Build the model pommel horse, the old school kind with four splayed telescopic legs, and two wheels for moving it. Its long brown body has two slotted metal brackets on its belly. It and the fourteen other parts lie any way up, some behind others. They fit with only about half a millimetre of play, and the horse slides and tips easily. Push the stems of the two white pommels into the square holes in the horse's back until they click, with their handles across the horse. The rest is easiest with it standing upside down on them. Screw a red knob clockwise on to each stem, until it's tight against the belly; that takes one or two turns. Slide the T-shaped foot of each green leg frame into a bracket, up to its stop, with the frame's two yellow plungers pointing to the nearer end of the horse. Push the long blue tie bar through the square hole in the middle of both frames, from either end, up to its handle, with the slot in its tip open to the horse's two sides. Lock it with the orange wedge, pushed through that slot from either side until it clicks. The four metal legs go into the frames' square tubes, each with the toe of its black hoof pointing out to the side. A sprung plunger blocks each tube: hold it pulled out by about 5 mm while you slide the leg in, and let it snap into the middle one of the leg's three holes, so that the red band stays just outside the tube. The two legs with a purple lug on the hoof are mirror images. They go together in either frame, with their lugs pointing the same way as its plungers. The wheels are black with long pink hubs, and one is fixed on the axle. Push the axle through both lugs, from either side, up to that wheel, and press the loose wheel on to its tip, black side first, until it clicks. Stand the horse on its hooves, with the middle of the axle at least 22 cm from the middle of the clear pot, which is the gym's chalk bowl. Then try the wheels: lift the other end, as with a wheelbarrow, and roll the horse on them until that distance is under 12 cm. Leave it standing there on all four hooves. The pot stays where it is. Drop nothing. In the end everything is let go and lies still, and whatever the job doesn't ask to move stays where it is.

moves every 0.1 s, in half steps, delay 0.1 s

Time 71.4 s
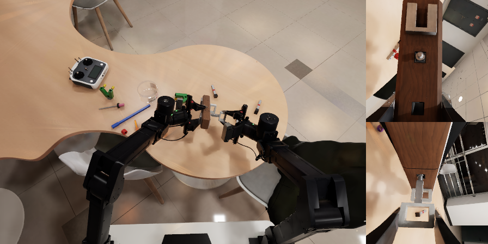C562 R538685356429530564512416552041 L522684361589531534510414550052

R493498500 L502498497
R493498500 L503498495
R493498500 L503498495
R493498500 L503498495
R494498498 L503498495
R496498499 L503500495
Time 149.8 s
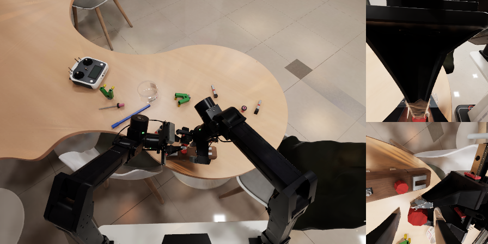C562 R500684325446584498416446498042 L501685325596529501501499400023

hold
R500498500498500499470
R500498500498500499470
R501500498498500499481
R501500498499500502490
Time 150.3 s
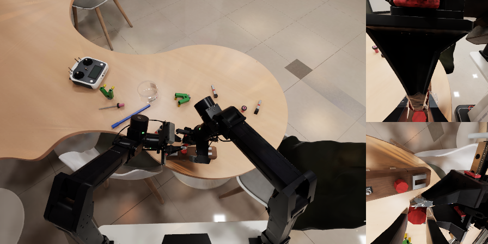C562 R500683325447585499415447498022 L501685325596529501501499400023

R501500498499500502490
R501500498500500500490
hold
hold
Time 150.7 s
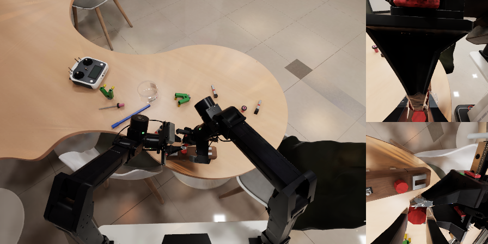C562 R500683325446584498416446499022 L501685325596529501501499400023

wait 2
L499500502502500501540
L499500502502500501540
L500500500500500500539
L498502499500500500520
